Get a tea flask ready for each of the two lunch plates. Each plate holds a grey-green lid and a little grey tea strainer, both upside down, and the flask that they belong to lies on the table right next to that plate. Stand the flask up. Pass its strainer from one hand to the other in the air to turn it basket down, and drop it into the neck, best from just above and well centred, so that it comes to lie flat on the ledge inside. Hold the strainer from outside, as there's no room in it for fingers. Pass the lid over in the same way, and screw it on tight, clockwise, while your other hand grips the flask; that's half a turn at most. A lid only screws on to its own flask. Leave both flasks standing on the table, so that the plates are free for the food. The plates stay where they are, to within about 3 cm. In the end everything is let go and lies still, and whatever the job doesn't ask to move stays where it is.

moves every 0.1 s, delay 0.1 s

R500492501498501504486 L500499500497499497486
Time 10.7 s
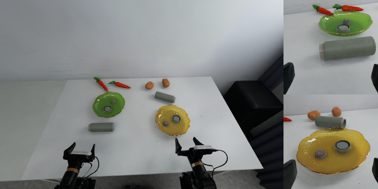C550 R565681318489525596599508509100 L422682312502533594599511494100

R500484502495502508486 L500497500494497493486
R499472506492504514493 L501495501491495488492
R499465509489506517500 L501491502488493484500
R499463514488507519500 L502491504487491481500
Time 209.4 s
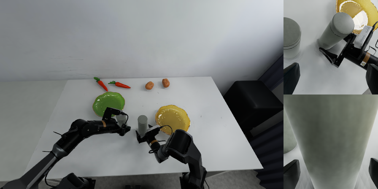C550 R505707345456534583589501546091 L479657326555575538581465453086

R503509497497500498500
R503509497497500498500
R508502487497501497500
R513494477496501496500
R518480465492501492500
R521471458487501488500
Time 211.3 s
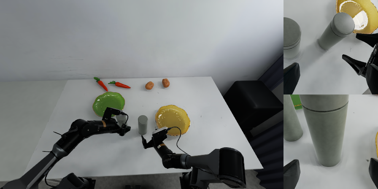C550 R515693329462550578590500544091 L479657326555575538581465453086

R497506494497498499500
R497506495497498499500
R497505495497498499500
R497505495497498499500
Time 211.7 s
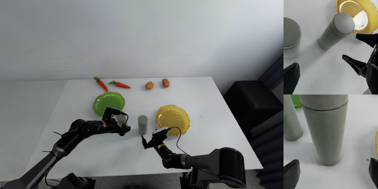C550 R515693329463551578590500543091 L479657326555575538581465453086

R497505495497497499500
R497505496497497499500
R496505495497497500500
R496505495497497499500
R496505495497497499500
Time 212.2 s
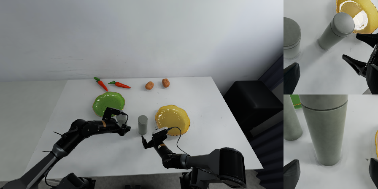C550 R515693329463551578590500543091 L479657326555575538581465453086

R496505495497497499500
R496505495497497500500
R496505495497497500500
R496506495497498500500
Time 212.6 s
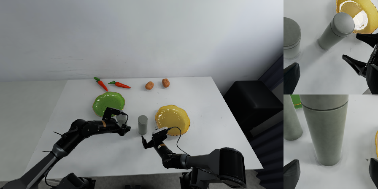C550 R515693329463551578590500544091 L479657326555575538581465453086

R497506495497498500500
R497506495497498500500
R497506495497498500500
R497506495497498499500
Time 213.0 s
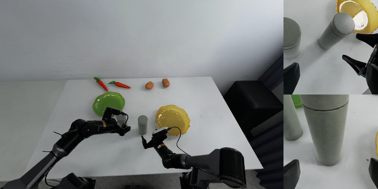C550 R515693329462551578590500544091 L479657326555575538581465453086

R497506495497498499500
R497505495497498499500
R497505495497498499500
R497505495497497499500
R496505495497497500500
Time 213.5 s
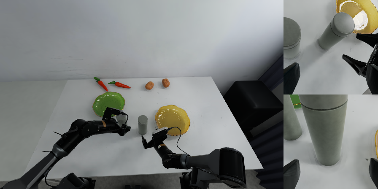C550 R515693329463551578590500543091 L479657326555575538581465453086

R495505495497497500500
R496505495497497500500
R496506495497498500500
R496506495497498500500
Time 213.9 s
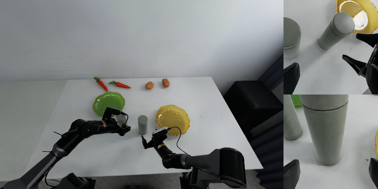C550 R515693329463551578590500543091 L479657326555575538581465453086

R496506495497498500500
R496506495497498500500
R497506495497498499500
R497506495497498499500
R497506495497498500500
R497506496497498500500
R497506496497498500500
R496506495497497499500
R496506495497497499500
R497506495497497499500
R497506495497498499500
R496506495497498499500
R496506495497497499500
R497506495497497499500
R496506495497497499500
R496506495497497499500
R496506495497497499500
R496506495497497499500
R496506495497497499500
R497505496498498499500
R498503497
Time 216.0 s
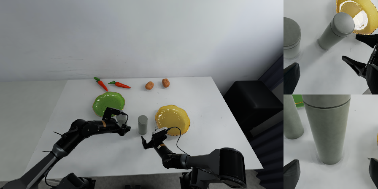C550 R514693329462552576590501544091 L479657326555575538581465453086

R499502498
R499502499
R499502499
R499502499
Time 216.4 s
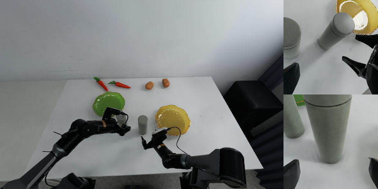C550 R514694328462552576589501545091 L479657326555575538581465453086

R499502499
R499502499
R499502498
R499502498
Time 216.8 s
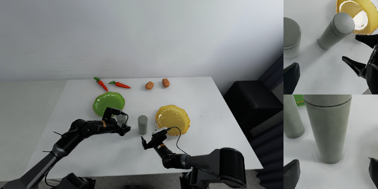C550 R514694328462552576589501545091 L479657326555575538581465453086

R499502499
R500502499
R500502499
R500502499
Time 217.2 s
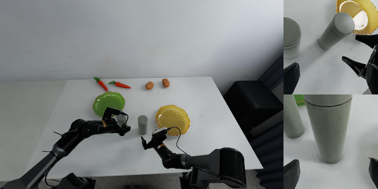C550 R514694328461552576589501545091 L479657326555575538581465453086

done
